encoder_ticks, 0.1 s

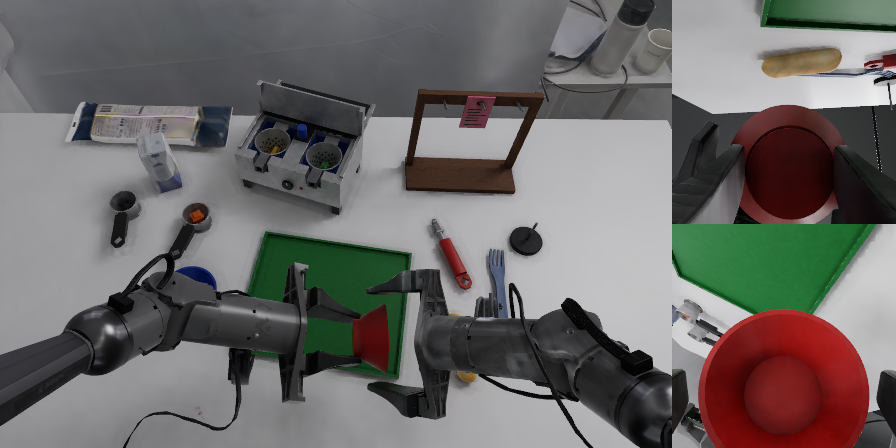R joints 35 82 -35 76 38 39, 252 -72 132, 28 72 -64, -91 -1 -41, 105. L joints -29 98 -51 -88 48 -51, 254 -31 127, 5 -86 -50, 100 1 9, 45. Camera 39 -18 722, 54 0 -84, 0 -100 0
2449,2985,1652,2907,2477,2491,105,1715,3161,1472,1049,2594,1473,45

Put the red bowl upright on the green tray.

2450,2985,1658,2910,2464,2489,101,1715,3161,1472,1049,2594,1473,33
